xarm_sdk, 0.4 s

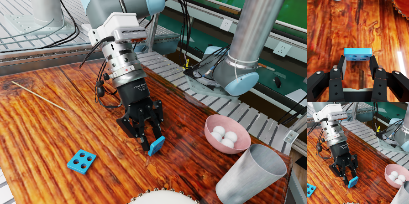R 503 104 24, 1 71 -71, 100 0 1, 45. Camera 753 242 364, -66 -45 -60, -67 71 21
arm.set_servo_cartesian([502.6, 103.8, 24.3, 179.4, -45.1, 90.1])
arm.set_gripper_position(428)

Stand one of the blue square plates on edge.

arm.set_servo_cartesian([502.6, 103.8, 23.3, 179.2, -45.0, 90.3])
arm.set_gripper_position(628)
